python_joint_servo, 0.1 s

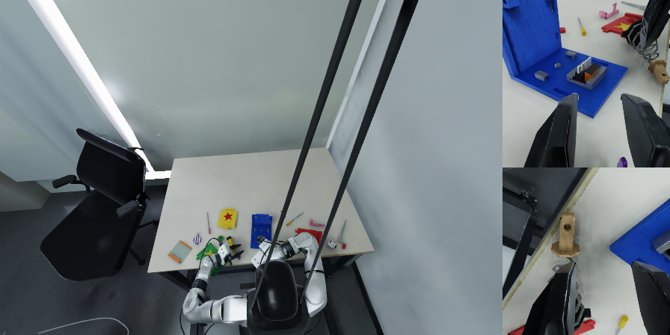R joints -96 -25 88 -26 -2 76 75, 237 -26 70, 19 -14 -97, 81 58 7, 33. L joints -12 64 -27 6 -53 -18 -50, 262 115 83, 39 -90 -18, -92 -40 0, 28. Camera -77 75 1094, 65 -4 -76, -9 -100 -2
right.servo_j([-1.668, -0.439, 1.534, -0.457, -0.037, 1.331, 1.314])
right.gripper.move(0.033)
left.servo_j([-0.209, 1.119, -0.476, 0.102, -0.928, -0.322, -0.877])
left.gripper.move(0.028)

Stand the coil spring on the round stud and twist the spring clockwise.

right.servo_j([-1.645, -0.463, 1.469, -0.514, 0.050, 1.488, 1.336])
left.gripper.move(0.026)
